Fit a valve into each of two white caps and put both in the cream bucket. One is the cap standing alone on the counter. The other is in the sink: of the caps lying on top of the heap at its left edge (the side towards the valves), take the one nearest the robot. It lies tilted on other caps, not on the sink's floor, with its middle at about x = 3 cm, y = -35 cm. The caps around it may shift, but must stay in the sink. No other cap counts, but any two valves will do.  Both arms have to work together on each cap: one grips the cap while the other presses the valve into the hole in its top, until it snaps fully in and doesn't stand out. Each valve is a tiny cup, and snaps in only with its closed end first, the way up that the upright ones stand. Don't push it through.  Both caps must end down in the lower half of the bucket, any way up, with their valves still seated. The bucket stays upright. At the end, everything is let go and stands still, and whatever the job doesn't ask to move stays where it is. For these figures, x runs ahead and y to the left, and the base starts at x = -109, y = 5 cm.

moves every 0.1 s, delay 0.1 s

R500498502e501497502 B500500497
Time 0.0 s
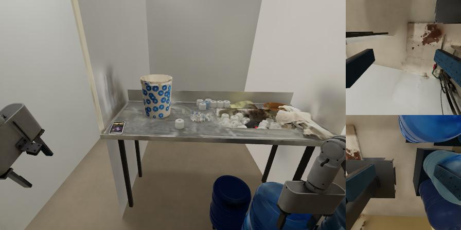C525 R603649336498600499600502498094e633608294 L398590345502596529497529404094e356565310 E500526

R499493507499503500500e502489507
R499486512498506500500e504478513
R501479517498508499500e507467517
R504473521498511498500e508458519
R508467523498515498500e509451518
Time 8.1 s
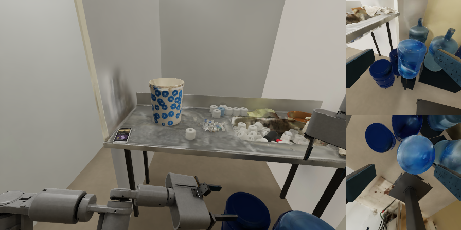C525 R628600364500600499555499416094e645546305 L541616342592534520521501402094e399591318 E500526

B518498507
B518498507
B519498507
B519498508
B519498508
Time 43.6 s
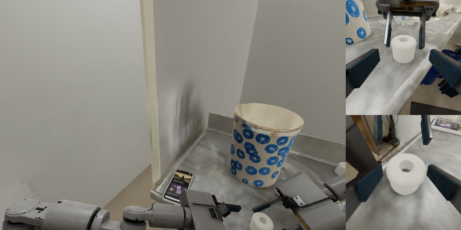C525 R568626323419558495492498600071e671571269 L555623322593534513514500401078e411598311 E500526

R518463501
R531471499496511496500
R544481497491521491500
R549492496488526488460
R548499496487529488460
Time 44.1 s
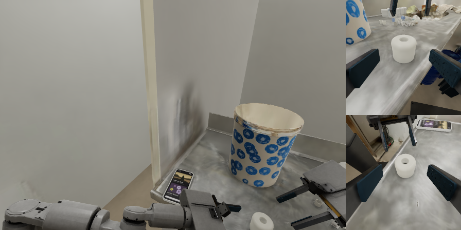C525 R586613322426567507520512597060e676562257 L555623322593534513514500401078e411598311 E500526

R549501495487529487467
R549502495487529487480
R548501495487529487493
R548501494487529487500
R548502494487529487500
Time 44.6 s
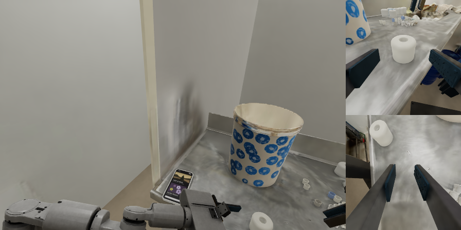C525 R612615317454586521573524563028e680556243 L555623322593534513514500401078e411598311 E500526

R549501494487529487500
R548501494487529487500
R547501494486529487500
R548501493486528487500
R547501493486529487500
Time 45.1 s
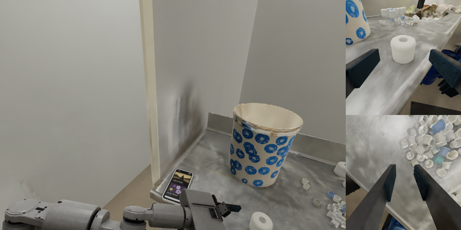C525 R639616313487598512599512506028e679554245 L555623322593534513514500401078e411598311 E500526

R540507494489523490500
R534513495491516493500
R519515497495509496500
R503515499
R500508500
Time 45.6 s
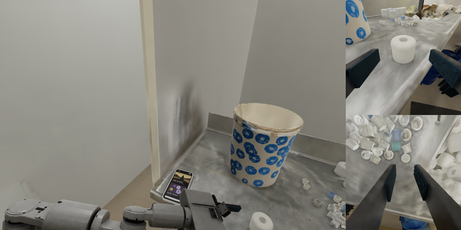C525 R653621311500600501598500479028e678553250 L555623322593534513514500401078e411598311 E500526

hold
hold
hold
R500502500 L502501501
R501504501 L505502501
R502508503 L510506502
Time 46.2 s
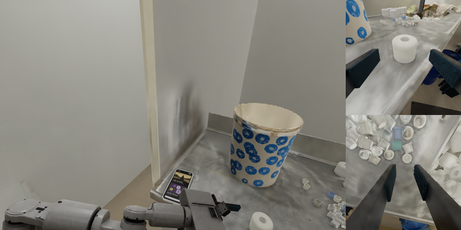C525 R653622311500600500598500479028e678554250 L556623323593534514515500401078e413598311 E500526

R502511504 L515508503
R503515504 L520510504e521497498
R504518505 L524511504e525497496
R503516503 L522510502
R501514501 L519509501
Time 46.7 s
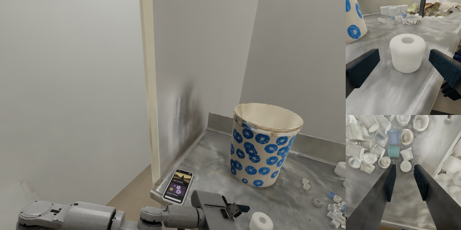C525 R655630313500600501598500478028e678555250 L566629325593534514515500401078e422597309 E500526

R500509501 L512506501
R500505500 L507503500
R500503500500500500483 L503501500499501501460
R501501500500500500483 L501500499499501501460
R501500500500500500493 L500499500500500500460e500504498
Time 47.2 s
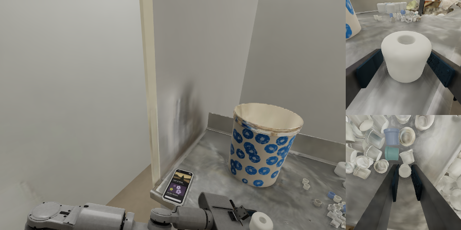C525 R655633313500600500598500478017e678556250 L570630325593535513514500401055e427597308 E500526

R500500500500500500494 L500500500500500500460e500507497
R500501500500500500494 L500501500499499500460
R500501500500500500495 L500501500500499500460
R500500500500500500504
Le500496502
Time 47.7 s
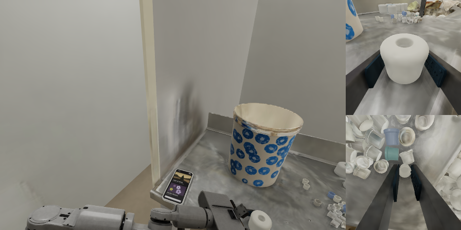C525 R655633314500600501598500478017e678556250 L570630326593535514515500401054e427598307 E500526

Le500496502
hold
hold
hold
R500494500
R500487500
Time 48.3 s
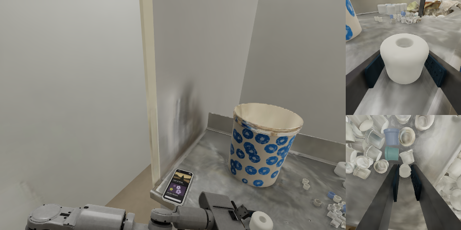C525 R655633313500600500597500478017e678555251 L570630325593535513514500401054e427598308 E500526

R498472500
R497460500
R475466503501503500500
R454475505501506500500
R445487505500505500500
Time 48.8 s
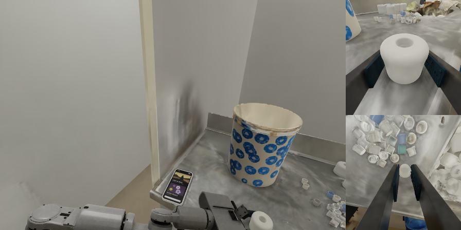C525 R645617314501600501596500472017e675552257 L570630325593535513514500401054e427598308 E500526

R442496505500505500500
R441499505500505500500
R441500505500505500500
R441500505500505500500
R441499505500505500500
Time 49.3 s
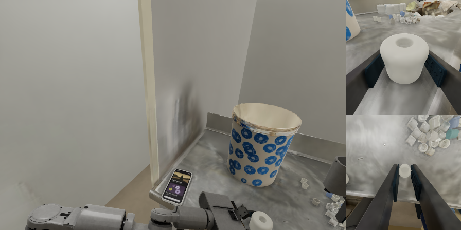C525 R613615318501600501592500460017e664547277 L570630325593535513514500401054e427598308 E500526

R440499505500505500500
R440499505500506500500
R441499504500506500500
R441500504500505500500
R447502504
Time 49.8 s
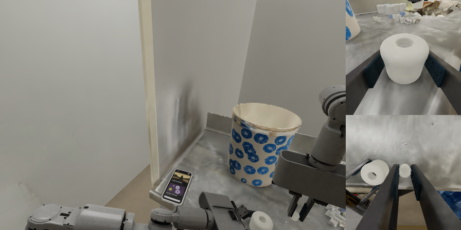C525 R581615322501600501586500449017e645544297 L570630325593535513514500401054e427598307 E500526

R454504503500501500500
R473508501
R491512500
R498508500
R500502500
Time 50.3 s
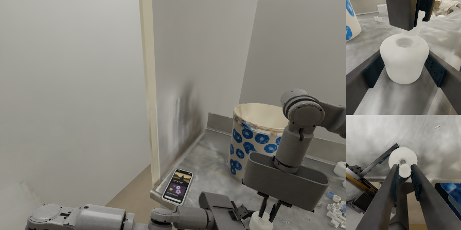C525 R568619323500600500585500448017e633544305 L570630325593535513514500401054e427598308 E500526

hold
hold
R499502503
R499503506
R499503503
R500503500
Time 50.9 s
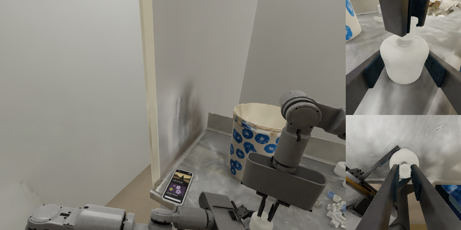C525 R568619324500600501585500447017e632545305 L570630325593535513514500401054e427598308 E500526

R500504500
R500504501
R500504500
R500504500
hold
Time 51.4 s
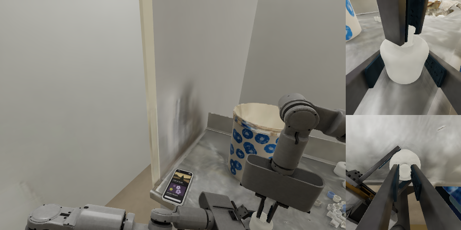C525 R568622324500600501585500447017e632546305 L570630325593535513514500401054e427598308 E500526

hold
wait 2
R500503500
R500506500
R500504500500499500514
R500501500500500500507
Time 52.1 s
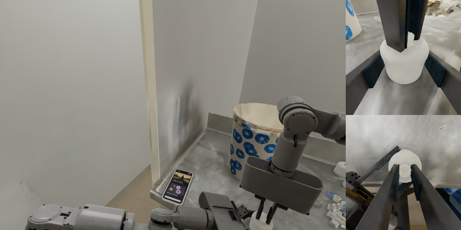C525 R568623324500600501585500448024e632547305 L570630325593535513514500401054e427598308 E500526

hold
hold
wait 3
R500496500
R500492500
R500495500500500500484
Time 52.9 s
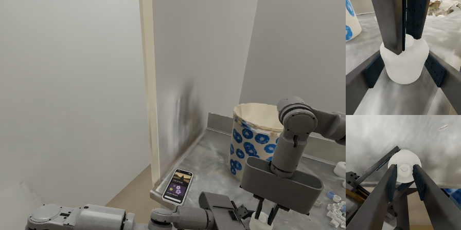C525 R568622324500600501585500448024e632547305 L570630325593535513514500401054e427598308 E500526

R500499500500500500484
R500503500500500500494
R500506500
R500506500
R500505500
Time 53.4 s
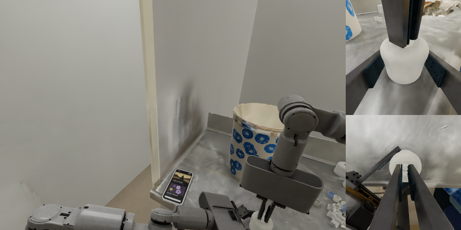C525 R568623325500600501585501448008e632547305 L570630325593535513514500401054e427598308 E500526

R500504500
R500502500
hold
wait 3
R500497500500500500540 L500500500500500500524
R500493500500500500540 L500500500500500500524
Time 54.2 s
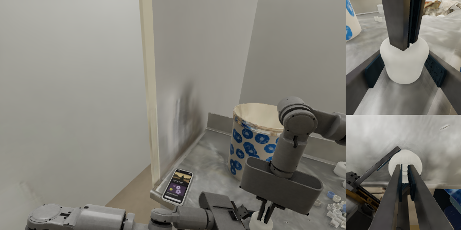C525 R568623325499600501585501448018e633547305 L570630325593535513514500401059e427598308 E500526

R501494500500500500540 L500500500500500500518
R501496501500500500540 L500500500500500500505
R500498500500500500527 L493497499
R500499500500500500513 L486493498
L473487496
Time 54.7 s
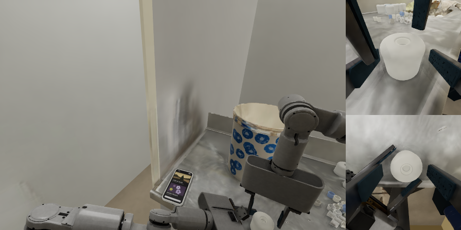C525 R568622325500600501585500448072e633546305 L568629324593535513514500401077e423597309 E500526

R500501500 L462482494
R500504500 L469486498
R500507500 L480491500
R500511500 L490496500
R500514500 L497499500
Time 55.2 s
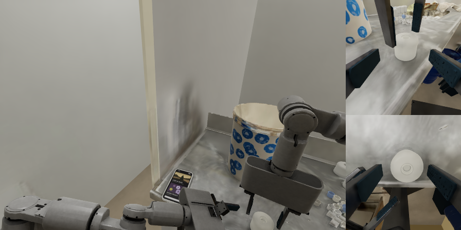C525 R568624324500600501585501448072e633547306 L554623323593535514514500401077e411596312 E500526

R500514500
R500512500
R500506500500500500460
R500502500500500500460
R500501500500500500460
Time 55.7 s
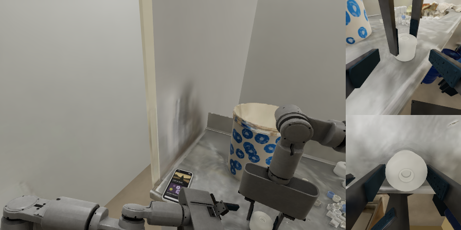C525 R568629324500600501585501448056e633550306 L554623323593535514514500401077e410596312 E500526

R500500500500500500460
R500500500500500500460
R500500500500500500460
R500492500
R500485500
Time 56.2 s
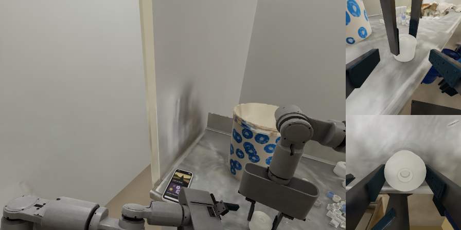C525 R568628324500600501585500448056e633547305 L554623323593535514514500401077e410596312 E500526

R501467503502497499490
R502451506503495499490
R503441514507490499490
R506435521510486498490
R506433523511485497490
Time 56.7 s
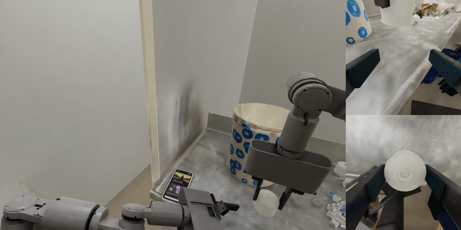C525 R570606329502600508591502459055e632537303 L554623323593535514514500401077e410596312 E500526

R506434523511485497490
R506434523511485498490e497474488
R506434522512485498490e497477488
R507435524512485498490
R508435527511485498490
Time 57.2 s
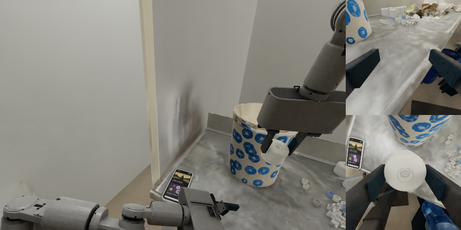C525 R574566343500595531600502493055e628520296 L554623323593535514514500401077e410596312 E500526

R512446538509489498490
R515456548507492499490
R517483556503496500490
R519506562
R518516556
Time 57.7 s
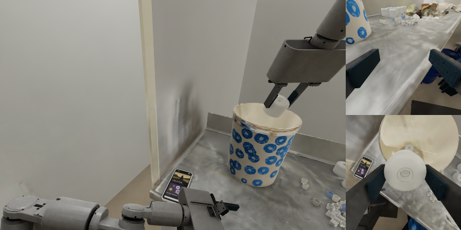C525 R582548367497591541600500508055e622514295 L554623323593535514514500401077e410596312 E500526

R515518548
R510513533
R505508519
R502504508
hold
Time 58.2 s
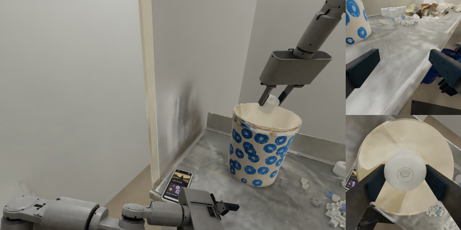C525 R588555386497591541600500507055e612517300 L554623323593535514514500401077e410596312 E500526

hold
hold
R499504501
R500509501
R500519502498500500490
R501527504496500499490e500513508
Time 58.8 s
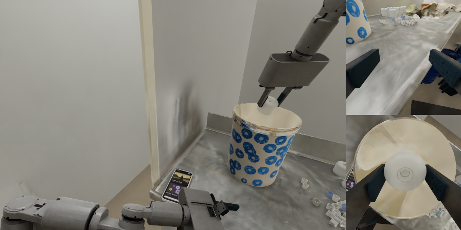C525 R589559387498592540600500507055e613520301 L554623323593535513514500401077e410596312 E500526

R500537506495500499490
R500545507495500500490
R501550506495500500490
R501551505494500499490
R501551502493501499490
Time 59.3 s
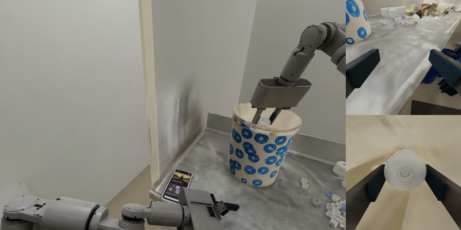C525 R589583390498595530600500507055e613531307 L554623323593535514514500401077e410596312 E500526

R500552500493500500490
R500552496492500500490
R501551492491500499490
R501549492492500499490
R500548493493500499490
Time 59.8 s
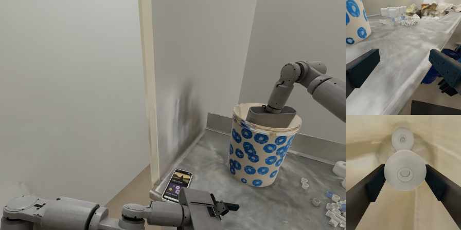C525 R589610387498599516600501506055e611543311 L554623323593535514514500401077e410596312 E500526

R500540496496500499490
R500532498498500500490
R500521499
R500513499498500500490
R500506500499500500514
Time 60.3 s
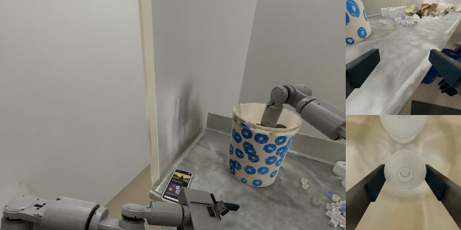C525 R589626386499599510600500506055e610551313 L554623323593535514514500401077e410596312 E500526

R499501500500500500513
R500500500500500500509
hold
hold
hold
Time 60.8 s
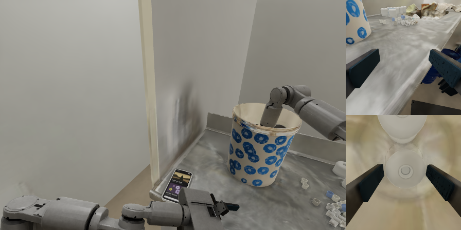C525 R589626386500599511600500507068e609551313 L554623323593535514514500401077e410596312 E500526

R500493500
R501486500501500500500
R500467502503500500500
R500452503505500500500
R500443507508500501500
R499438510511500501500
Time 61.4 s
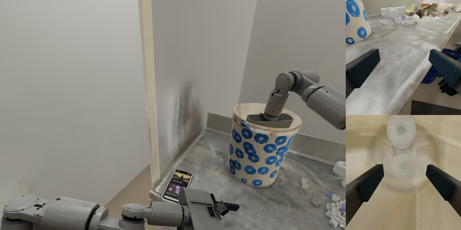C525 R589607388500598518600499507068e611542311 L554623323593535514514500401077e410596312 E500526

R500436506511500501500
R501435502509500501500
R501435496508500501500
R500436492507500501500
R501442491506500500500
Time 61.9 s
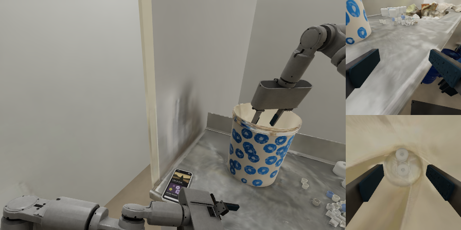C525 R589572388498594534600500506068e615526305 L554623323593535514514500401077e410596312 E500526

R500447491506500500500
R500464494505500501500
R500479497
R501490499
R500497499
